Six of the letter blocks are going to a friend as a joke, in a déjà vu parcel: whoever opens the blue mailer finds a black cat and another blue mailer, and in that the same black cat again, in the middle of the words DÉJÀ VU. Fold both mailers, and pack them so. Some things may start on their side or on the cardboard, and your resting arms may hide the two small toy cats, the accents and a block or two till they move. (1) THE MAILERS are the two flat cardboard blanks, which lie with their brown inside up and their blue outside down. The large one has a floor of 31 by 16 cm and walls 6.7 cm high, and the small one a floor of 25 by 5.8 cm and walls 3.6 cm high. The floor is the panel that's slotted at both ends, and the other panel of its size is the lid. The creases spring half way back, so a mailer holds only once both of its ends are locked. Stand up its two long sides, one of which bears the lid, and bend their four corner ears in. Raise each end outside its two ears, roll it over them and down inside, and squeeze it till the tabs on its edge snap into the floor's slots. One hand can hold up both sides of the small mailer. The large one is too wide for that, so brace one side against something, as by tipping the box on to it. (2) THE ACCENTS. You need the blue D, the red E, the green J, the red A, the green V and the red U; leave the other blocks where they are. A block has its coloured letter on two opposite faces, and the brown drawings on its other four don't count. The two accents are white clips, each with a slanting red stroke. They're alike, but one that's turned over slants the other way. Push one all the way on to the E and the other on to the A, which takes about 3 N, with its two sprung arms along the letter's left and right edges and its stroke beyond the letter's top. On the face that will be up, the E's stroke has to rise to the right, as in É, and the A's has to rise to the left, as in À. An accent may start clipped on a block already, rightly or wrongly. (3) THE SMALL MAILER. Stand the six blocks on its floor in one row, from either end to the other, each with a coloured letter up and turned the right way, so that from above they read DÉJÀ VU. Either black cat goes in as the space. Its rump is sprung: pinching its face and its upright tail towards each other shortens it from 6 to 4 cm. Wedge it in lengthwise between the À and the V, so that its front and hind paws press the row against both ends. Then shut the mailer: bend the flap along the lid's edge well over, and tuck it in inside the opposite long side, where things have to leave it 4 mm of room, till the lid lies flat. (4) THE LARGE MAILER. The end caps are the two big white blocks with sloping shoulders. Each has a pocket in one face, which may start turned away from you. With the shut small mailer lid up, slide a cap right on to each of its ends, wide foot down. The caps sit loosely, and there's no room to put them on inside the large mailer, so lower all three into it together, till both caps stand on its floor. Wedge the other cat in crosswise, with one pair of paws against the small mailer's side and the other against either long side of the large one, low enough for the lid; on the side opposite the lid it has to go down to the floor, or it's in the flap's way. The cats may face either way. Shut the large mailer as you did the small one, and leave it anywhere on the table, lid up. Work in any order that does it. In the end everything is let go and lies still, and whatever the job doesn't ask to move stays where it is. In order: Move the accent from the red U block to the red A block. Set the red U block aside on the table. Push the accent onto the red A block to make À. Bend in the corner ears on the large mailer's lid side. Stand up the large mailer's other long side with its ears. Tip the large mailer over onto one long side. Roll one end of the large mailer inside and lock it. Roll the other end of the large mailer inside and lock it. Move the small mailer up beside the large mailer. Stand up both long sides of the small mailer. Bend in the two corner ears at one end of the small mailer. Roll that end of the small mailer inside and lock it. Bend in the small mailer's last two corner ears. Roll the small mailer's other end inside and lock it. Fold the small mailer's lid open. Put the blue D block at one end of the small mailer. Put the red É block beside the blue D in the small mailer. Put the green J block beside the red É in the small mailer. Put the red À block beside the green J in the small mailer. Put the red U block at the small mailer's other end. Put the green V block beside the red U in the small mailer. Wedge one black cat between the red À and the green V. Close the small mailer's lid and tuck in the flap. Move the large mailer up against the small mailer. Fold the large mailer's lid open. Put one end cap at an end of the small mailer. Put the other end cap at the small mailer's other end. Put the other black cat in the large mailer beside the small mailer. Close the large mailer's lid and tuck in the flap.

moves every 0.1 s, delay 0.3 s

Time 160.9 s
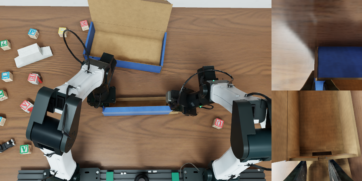C571 R540720306437578498499502600027 L474720306501598480600500502008

R532466514497515493500
R522483505487525498500
R516495502480534500472
R516498504477541501472
R516500506476544501492
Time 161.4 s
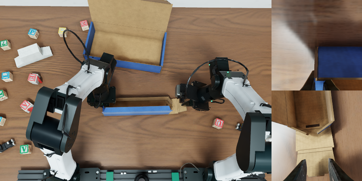C571 R551711309450586500507504600027 L474720306501598480600500502008

R517501507475545501500
R516501507475546501500
R517501507475546501500
R517501507475546501500
R517501507475546502500
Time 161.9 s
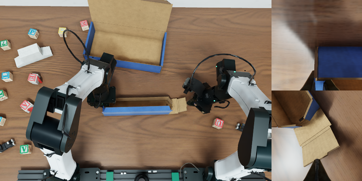C571 R557713307449586498556534576000 L474720306501598480600500502008

R514502504476544502500
R512502502476541502500
R509501502483530502500
R507500502489520502500
R505498503495512502500
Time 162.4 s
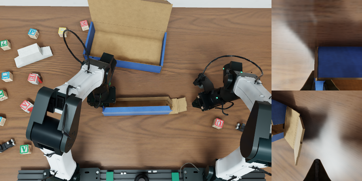C571 R562716307449586499583550523000 L474720306501598480600500502008

R504497503497507502500
R503497503499504502500
R502497503500503502500
R502496503
R502496503
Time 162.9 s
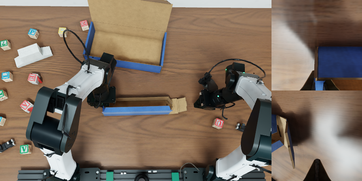C571 R564717307448586498586552504000 L474720306501598480600500502008

R502496503
R501497503
R500497504
R500498503
R500498503
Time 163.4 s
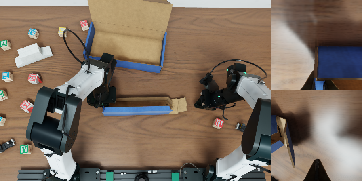C571 R564716307447585499585553502000 L474720306501598480600500502008

R501499502
hold
hold
hold
hold
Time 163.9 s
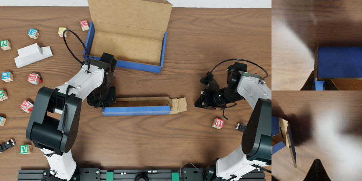C571 R564716308447585500585553502000 L474720306501598480600500502008

R492511492497500500500
R485521484493499501500
R483526483493499501500
R484526485495499500500
R492515498500500500500
R499506505502500499500
R485502499501500510500
R469500495500499520500
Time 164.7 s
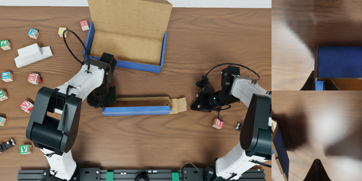C571 R561722306447585498585553501000 L474720306501598480600500502008

R462499493499499523500
R462498491498499523500
R471490499501497514500
R479482507504496506500
R485486507502491503500
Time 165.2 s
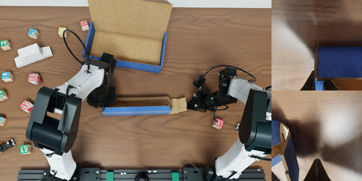C571 R554722307433574499574567500000 L474720306501598480600500502008

R488491507500488503500
R489495505498486504500
R489499499495486505500
R482494497495488507538
R476490497496491509538
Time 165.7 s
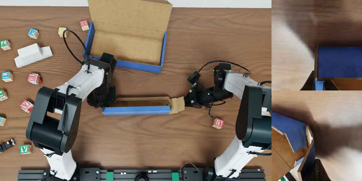C571 R549718309428569490569572503000 L474720306501598480600500502008

R470487492496495509522
R467486488495498509500
R469490488495500506500
R471493488495501503500
R481497494498500502500
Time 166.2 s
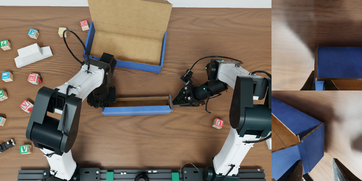C571 R542715308424562478563578503036 L474720306501598480600499502008

R490499500502500501500
R497500498501500491500
R498502493498501481500
R499502493499501473500
R500503496501501469500
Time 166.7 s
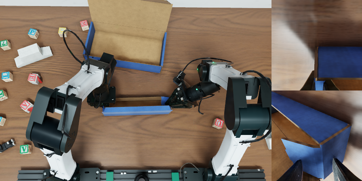C571 R537716307424560476562579499037 L474720306501598480600500503008

R501503500503501469496
R501503504504502469500
R502503505505502470500
R502503506505502471500
R504507505505501471500
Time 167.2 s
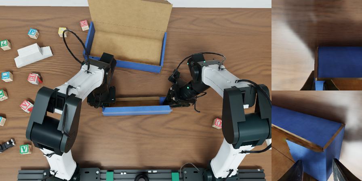C571 R536717307448582476584554500034 L474720306501598480600500503008

R505511504504501471500
R506511504504502471490
R506512505504502471490
R503511503503501475495
R501510502502500480500
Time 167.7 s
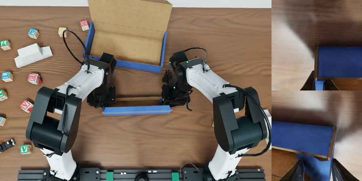C571 R536719307479595478598522502029 L474720306501598480600500503008

R500507499501500488500
R500505496500499495500
R505502495500499497488
R510501494500500498488
R508501494500500499487
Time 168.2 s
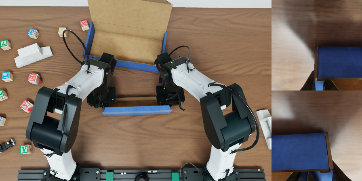C571 R536721308498598478600502502025 L474720306501598480600500503008

R505500493499499500491
R502501494499499500490
R499503496500500500492
R499503496500500500492
R499502496499500500492
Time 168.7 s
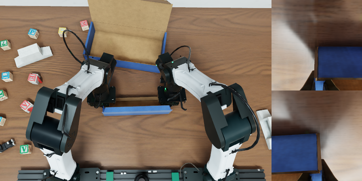C571 R539721308501598478600500503008 L474720306501598480600500503008

R499502495
R499502496
R499502496
R499502496
R499502496
R499502496
R500502495
R501502496
R501502496
R501502496
R501502496
R501502496
R501502496
R501502496499501499516
R501502496499501499516
R498486506502501501512
R494468522507499502500
R493450528509498502500
R493438531511498502500
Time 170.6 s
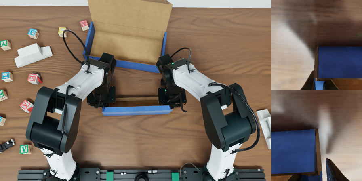C571 R539722305500597475600500501022 L474720306501598480600500502008

R494442522509492505527
R495452514508486508527
R494467504506475513513
R492476498505467518500
R487475501507461522500
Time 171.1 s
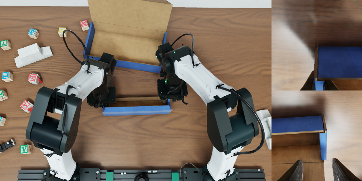C571 R536706309498597476600503504048 L474720306501598480600500502008

R484473502509458525500
R482470505512456527500
R481467508514455529500
R481469508514455529500
R480473509513455529500
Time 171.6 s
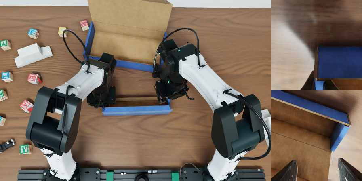C571 R531701308483595475586527543049 L474720306501598480600500502008

R480474508514455528500
R480476508514455529500
R482480507513457527500
R484483507512458525500
R483486499509467520500
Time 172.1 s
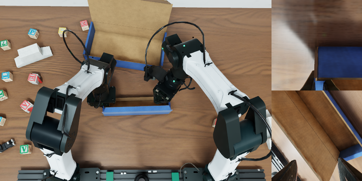C571 R523693308464589470541543580049 L474720306501598480600500502008

R482490492506475515500
R480496490504485508500
R478502491504492504500
R484503496503496502500
R493501498
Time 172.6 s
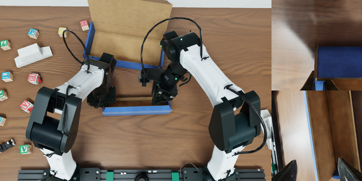C571 R518689305458582461502544590049 L474720306501598480600500502008

R497497501
R498497502
R498497502
R498497502
R498497502
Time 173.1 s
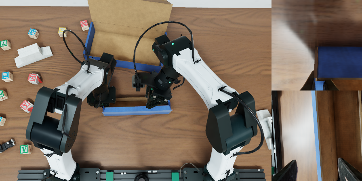C571 R514691303459582460499544590049 L474720306501598480600500502008

R498497502
R499497502
R499497502
R499497502
R499497502
R499497502
R499498501
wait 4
R501504492499500500500
R502509484498501499500
R504518478497501499500
R505525476495501498500
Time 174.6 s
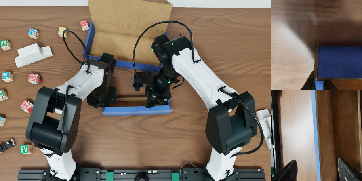C571 R513691304458582461498542591049 L474720306501598480600500502008

R504525483496501498500
R502521488497502499500
R502513491498502499500
R503507491496502498500
R503503492496502498500
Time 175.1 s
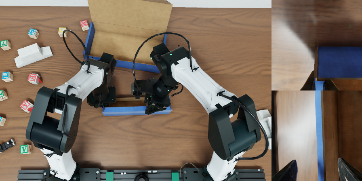C571 R513697299458582462496540592049 L474720306501598480600500502008

R503503493496502498500
R503503493497502498500
R503503493497502498500
R503503494497502498500
R502502496
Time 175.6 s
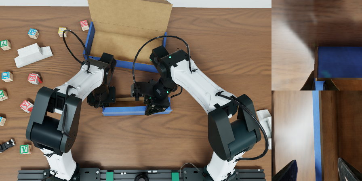C571 R513699299458583462496540592049 L474720306501598480600500502008

R501501498
hold
hold
hold
R500500499500500501460
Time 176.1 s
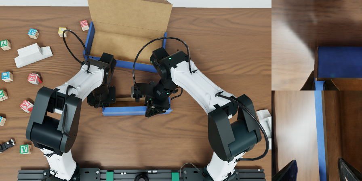C571 R514700298458582461498542591049 L474720306501598480600500502008

R500500499500500501460
R500500499500500500472
R500499500500500500490
R500499500
R500499500
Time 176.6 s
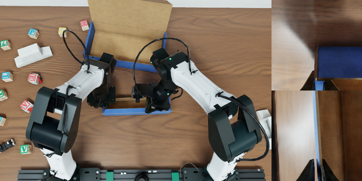C571 R514700297459582461498542591003 L474720306501598480600500502008

R501504486500500500500
R503509472499501498497
R504522462498501497497
R505536456495501496497
R505545460492500495497
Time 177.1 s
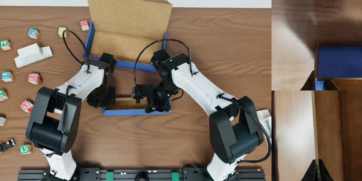C571 R514700296457583465498538593003 L474720306501598480600499502008

R504554464488499493497
R502548471487498493497
R500539478489498494497
R498522496493498496497
R496497517499500499500
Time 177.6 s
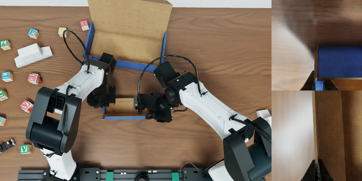C571 R514703289453584473498529596003 L474720306501598480600499501008

R496490520498500499500
R498489520498500499500
R499496510498499499522
R501501502497499498522
R506490511501498500515
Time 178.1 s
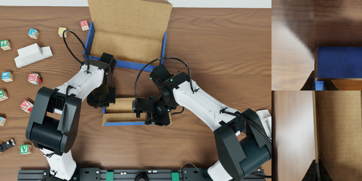C571 R514704288457583465498538592002 L474720306501598480600499501008

R509477525505498502500
R510462531508498504500
R512454529507499503500
R514457517504502499526
R515462512503506496526
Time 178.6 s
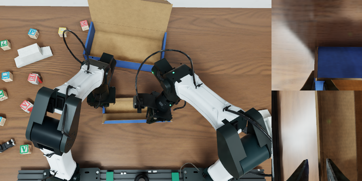C571 R515699290457583464498539592023 L474720306501598480600499502008

R530481507499515488513
R544497506496525481500
R560505510496535476500
R569509510496542472500
R572508512497545472500
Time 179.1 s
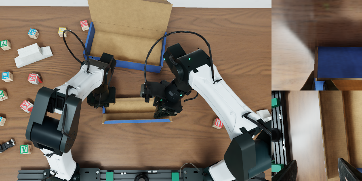C571 R523683294457585470511538592049 L474720306501598480600499502008

R572507512498546472500
R572508511498546474500
R572508511497547475500
R572509511498547476500
R571509511499548476500
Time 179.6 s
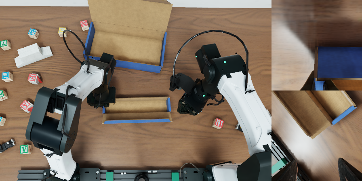C571 R548684298471595488567529569049 L474720306501598480600499502008

R565508509499544478500
R560507509499540480500
R546506508499529485500
R535506507499520489500
R523505505499511493500
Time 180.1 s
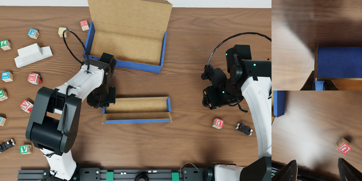C571 R572685302490599500597510520049 L474720306501598480600499502008

R517505503498506494500
R513505502497504495500
R512506502497503495500
R511505502498503496500
R511505502498502496500
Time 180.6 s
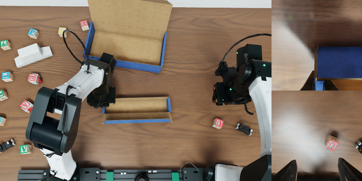C571 R578686303496600502600504506049 L474720306501598480600499502008

R509505502498502497500
R506504502498501497500
R504501502
R502499502
R500498502
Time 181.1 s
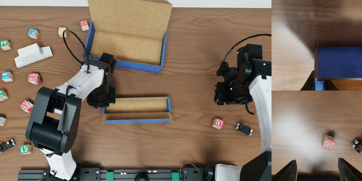C571 R580687304499600500600501504049 L474720306501598480600499502008

R500498502
R500498502
R499498502
hold
hold
hold
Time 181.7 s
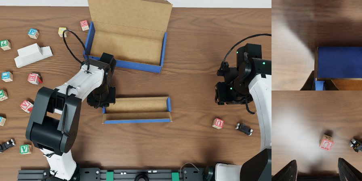C571 R581687304500600500600500503049 L474720306501598480600499502008

hold
L500501500500500501517
L500501500500500501517
L500487506501500500512
L502472513503501499500
L502458518505500499500
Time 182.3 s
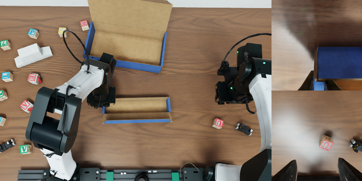C571 R581687304500600500600500503049 L474720306501598480600499502017

L503449523507500498500
L490455521506496499540
L479464520506492500540
L457478523506484501518
L443486527506479501500
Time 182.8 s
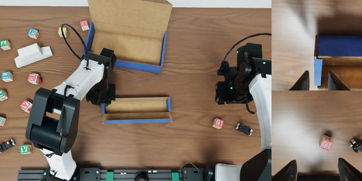C571 R581687304500600500600500503049 L474711308500597477600500503045

L431486528507475502500
L426486528508474503500
L424487521508474504500
L421489516508474505500
L419491507507474505500
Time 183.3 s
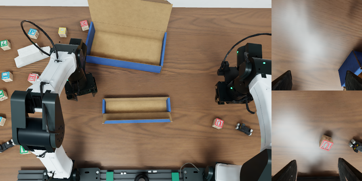C571 R581687304500600500600500503049 L451708315507598480594500535063

L418491503506474506500
L419491494505475507500
L419492489505475507500
L421491481504475508500
L421491476504475508500
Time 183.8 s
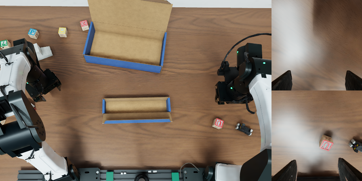C571 R581687304500600500600500503049 L420708315511599489572500569063

L424491469503476508500
L426491465503476508500
L434491464502479508500
L441491466501481508500
L457492477501488508500
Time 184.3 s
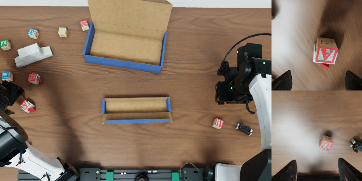C571 R581687304500600500600500503049 L390707303508600497541499591063

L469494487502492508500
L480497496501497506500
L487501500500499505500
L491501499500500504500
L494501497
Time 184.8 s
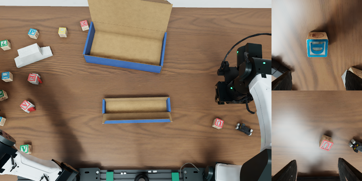C571 R581687304500600500600500503049 L375708294502600501524498597063

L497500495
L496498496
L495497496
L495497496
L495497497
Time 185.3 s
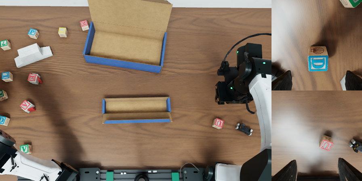C571 R581687304500600500600500503049 L374709295501600502524498597063

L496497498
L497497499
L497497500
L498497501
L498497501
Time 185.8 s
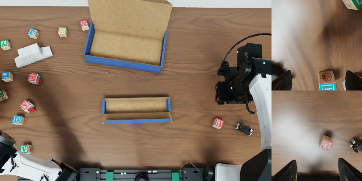C571 R581687304500600500600500503049 L373709294500600501523499597063

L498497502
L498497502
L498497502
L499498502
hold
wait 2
